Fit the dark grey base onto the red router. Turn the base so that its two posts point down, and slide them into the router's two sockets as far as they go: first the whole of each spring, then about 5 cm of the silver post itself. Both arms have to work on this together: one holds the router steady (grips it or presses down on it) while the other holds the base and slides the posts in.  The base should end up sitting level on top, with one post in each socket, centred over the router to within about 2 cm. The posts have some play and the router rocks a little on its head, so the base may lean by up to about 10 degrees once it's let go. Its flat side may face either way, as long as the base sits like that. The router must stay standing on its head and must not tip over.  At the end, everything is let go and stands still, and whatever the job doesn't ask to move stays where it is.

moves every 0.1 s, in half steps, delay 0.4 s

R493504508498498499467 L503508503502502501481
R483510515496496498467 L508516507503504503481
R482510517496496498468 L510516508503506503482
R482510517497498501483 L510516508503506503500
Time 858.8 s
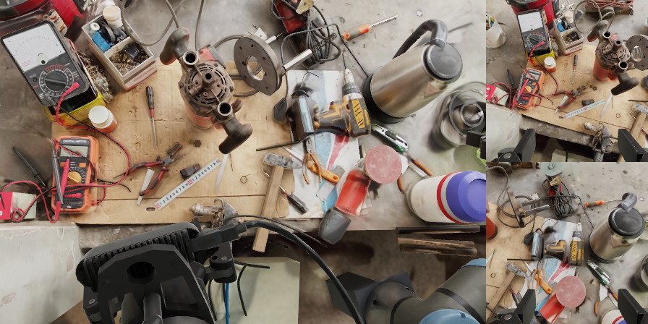C576 R621613290486588545597502526087 L494607251485587547596501528088

R480508518497496501500 L507516509503506503500
R476512521496496500500 L511522511503506503500
R478512521496496498500 L511520511502506505500
R478512521496496498500 L511522511503506503500
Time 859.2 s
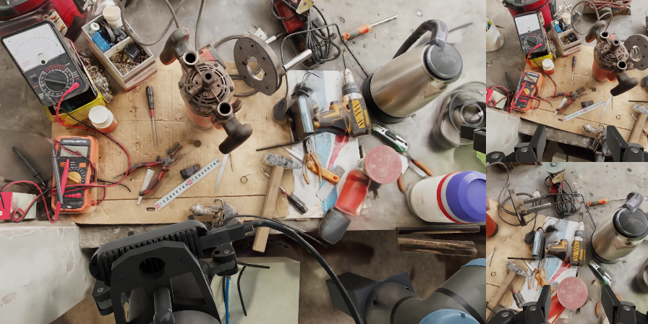C576 R619615292486589543596502528056 L495610252485586549597502526069

R476510521496494498500 L511522511505506504500
R483506515 L508516507503506503500
R483508515496496500500 L508514507503506503500
R482508517 L508516507503506503500
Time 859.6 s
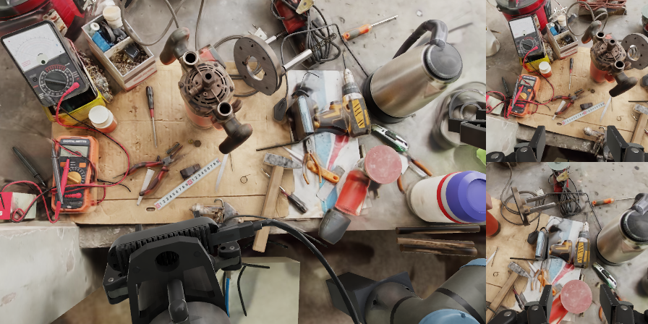C576 R615618296485591540595502530055 L497613254485585551597504522069

R476512521496496500500 L511522511503506503500
R478510521496496498500 L511520511503506503500
R476512521496494498500 L511520511502506505500
R478512521496496498500 L511522511502506505500
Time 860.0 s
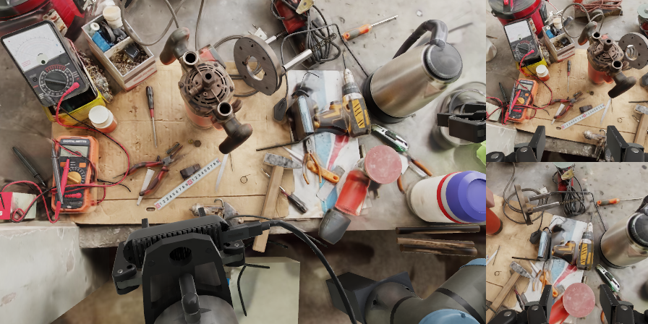C576 R612620298485592537595503532055 L498616256485583554598505519069

R476512521496496500500 L511522511502506505500
R476510521496496500500 L509522510503506503500
R476510521496496500500 L509522510505508504500
R478512521496496498500 L511522511505508504500
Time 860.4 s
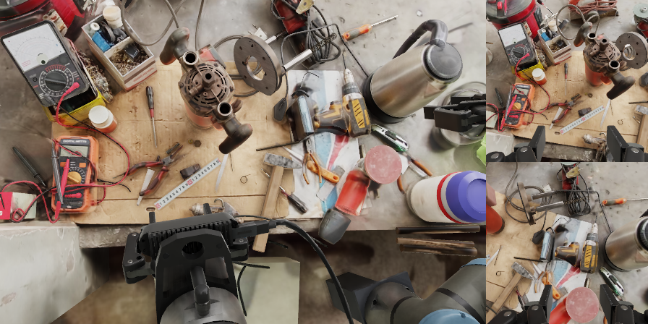C576 R608622302485593534594503535055 L500620258485582556599508515069

R476512521496496498500 L511520511505508504500
R476512521496494500500 L511520511503506503500
R476510521496494500500 L511522511503506503500
R478510521496496500500 L511522511503506503500
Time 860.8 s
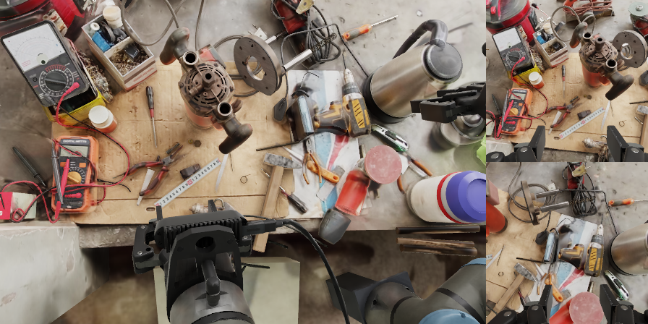C576 R604624306484594531593504537055 L502624259485580558599510511069

R478510521496496498500 L511522509502506505500
R476512521496496498500 L509522510502506505500
R476512521496494498500 L511522511503506503500
R477512519496496500500 L511522511503506503500
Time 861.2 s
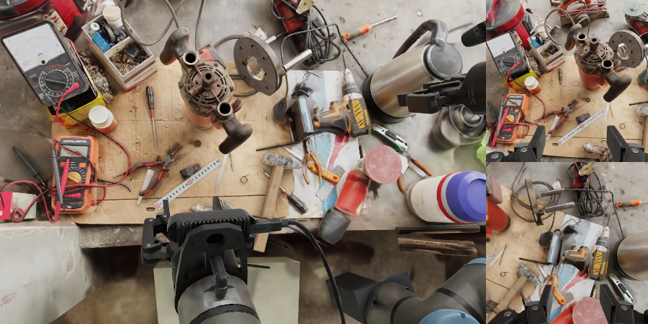C576 R600627309483595528592504540055 L504627262486578561599512507069

R476510521496496500500 L513520510503508503500
R478512521496496500500 L511522511504508506500
R478512521496496498500 L509520510505506504500
R479512520496496498500 L511522511503506503500
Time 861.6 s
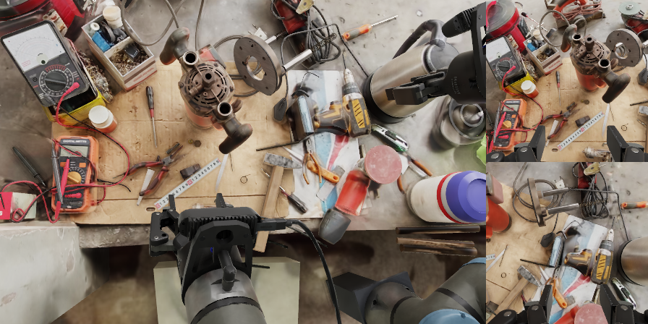C576 R596629313484596525591505542055 L505631263486577563599514504069

R476510521496496498500 L511520511503506503500
R476512521494494500500 L511522511502508505500
R476512521494494500500 L511522511503506503500
R478512521496496500500 L509522510503506503500
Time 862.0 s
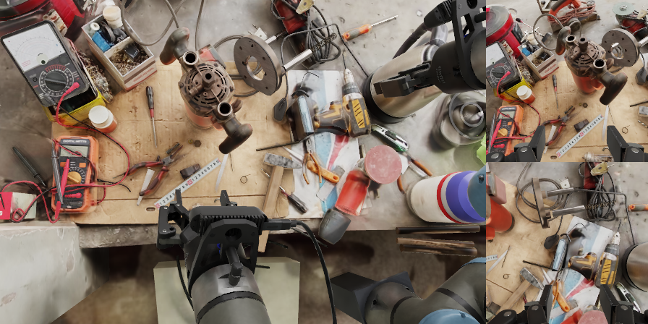C576 R592632316483596522590506544055 L507635265487575565599517500069

R478512521496496498500 L511522511503506503500
R476512521 L511522509504508506500
R476512521496494498500 L511522509503506503500
R477514519496496500500 L509522510503506503500
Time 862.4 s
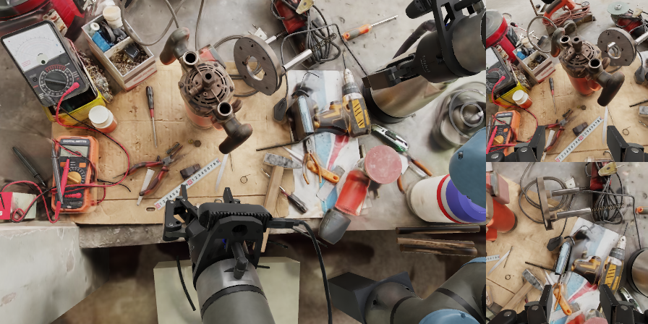C576 R588634320483597518588507547055 L509639267488573567598519496069

R478512521494494500500 L511522511503506503500
R479512520494496500500 L511522511504508506500
R478512521496496498500 L511522509505506504500
R478514521496496498500 L511520511503506503500
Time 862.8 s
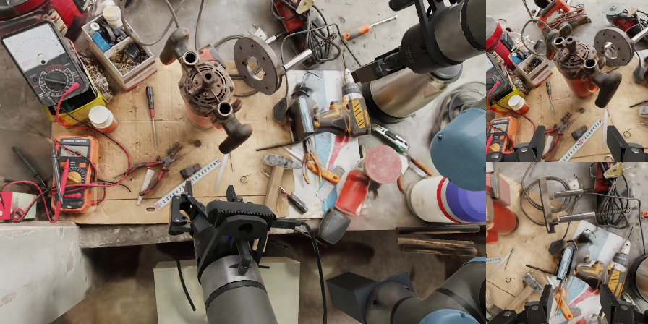C576 R584637324483597515587507549055 L511642269489571569597522493069

R478512521496496498500 L511520511503506503500
R476512521496496500500 L511520511502508505500
R477512519496496500500 L511522509502508505500
R476514521496494500500 L511522509503506503500
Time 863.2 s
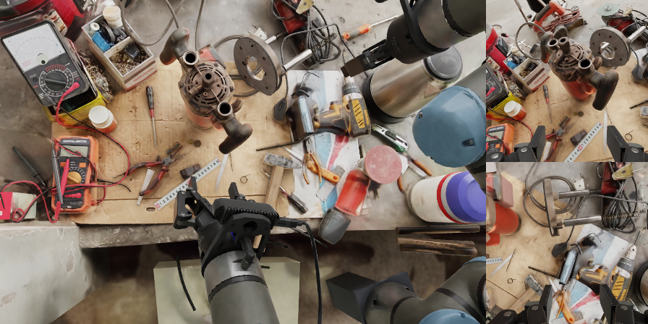C576 R580639327484598511586508551055 L513646271490569571596525490069

R476512521496494498500 L511522511503506503500
R476514521496496498500 L511522511505506504500
R477514519496496498500 L513522512505508504500
R479514520494496500500 L511522509503506503500
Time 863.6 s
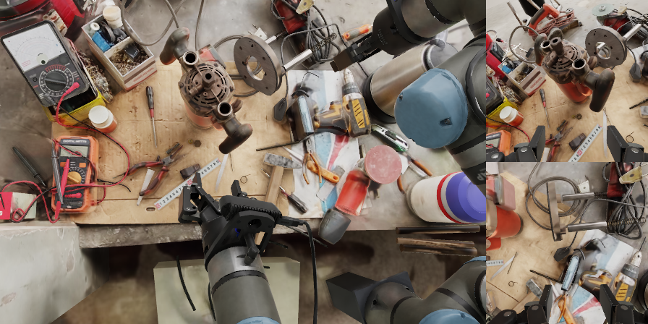C576 R576641331484598508584510553055 L515650273491568573595528486069

R477514519496496500500 L511522511503506503500
R477514519496496500500 L511522511502506505500
R478516517 L511522511502508505500
R476516516496496498500 L511520509503508503500
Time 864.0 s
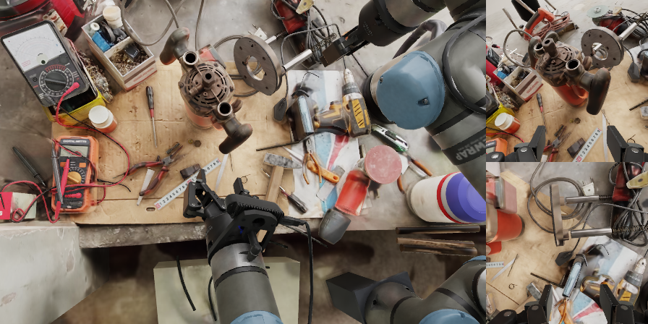C576 R572644334484599505583510555055 L516654275492565575594530483069

R476518516 L511522509503506503500
R477518519496496498500 L511522511505506504500
R478518517 L511522511502506505500
R478518517 L509520510503506503500
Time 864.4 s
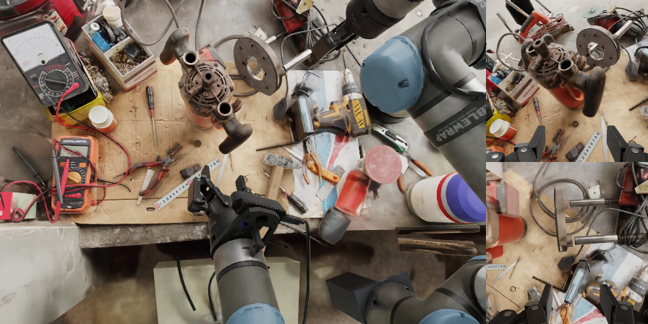C576 R568647337484599502582512557055 L518657277494564576592533480069

R478518512497498501500 L510520508503506503500
R477518514 L510520508503506503500
R477520514496498498500 L511520509503506503500
R477520514498498499500 L511518509503506503500
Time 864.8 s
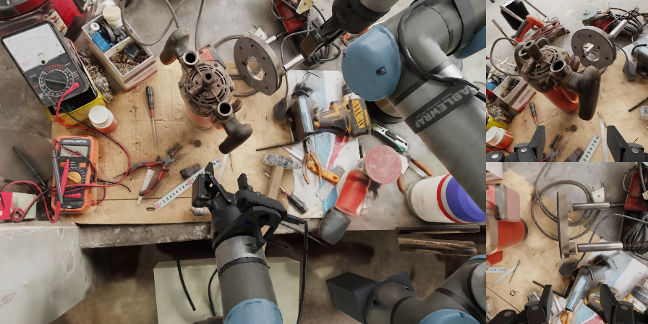C576 R564650340485599500581512558055 L520661279495562578590536477069

R477520514 L510520508503506503500
R479520515498498499500 L510518508503506503500
R479518515 L508516507503504503500
R479518513498498499500 L507510505
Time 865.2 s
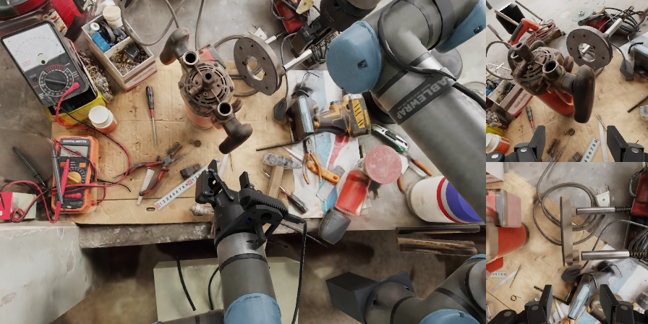C576 R560654343485599498580513558055 L522664281497560580589538475069

R483516510 L504508502501502503500
R483514510497498501500 L504506502
R485512509 L503506503
R486512507 L503504503500502500500
